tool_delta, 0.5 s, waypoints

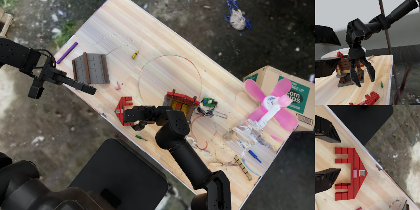R -118 922 95, -50 86 -4, -9 0 100, 59. L -264 730 189, 91 20 -36, -12 96 24, 26. Camera 985, 0 98 18, 100 0 0

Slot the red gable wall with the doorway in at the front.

R502498552501499498501 L500500500500500500499
